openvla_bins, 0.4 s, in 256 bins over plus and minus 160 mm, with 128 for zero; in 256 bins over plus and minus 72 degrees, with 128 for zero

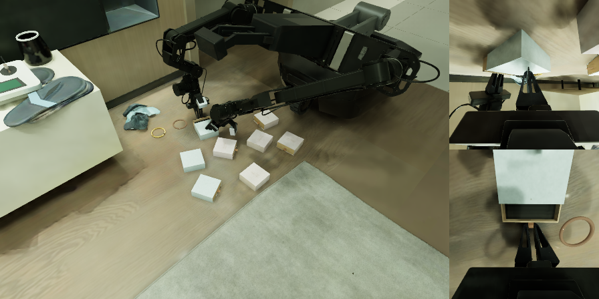R -125 -162 1425, 14 88 46, -92 29 -27, 10. L -83 -105 1342, -63 37 68, -29 70 -65, 0. Camera 948, 0 -69 -73

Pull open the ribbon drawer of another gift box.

115 106 148 128 128 128 11 126 126 126 128 128 128 0
